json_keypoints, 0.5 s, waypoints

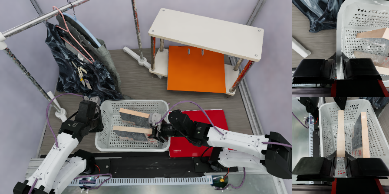R 118 0 129, 17 87 -46, 98 -19 0, 22. L 181 249 94, 55 -10 -83, -1 -99 11, 16. Camera -175 4 961, 51 2 -86, -2 -100 -3
{"right": {"points": [97.7, -103.8, 184.2, 97.6, 4.6, 128.6, 139.0, -3.6, 128.5]}, "left": {"points": [115.1, 260.6, 193.1, 181.0, 231.0, 95.6, 181.5, 266.6, 91.7]}}

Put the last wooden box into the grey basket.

{"right": {"points": [100.4, -102.6, 186.2, 103.9, 6.3, 131.8, 143.9, -2.7, 131.8]}, "left": {"points": [115.0, 260.6, 193.0, 181.0, 238.9, 94.7, 181.2, 258.8, 92.5]}}
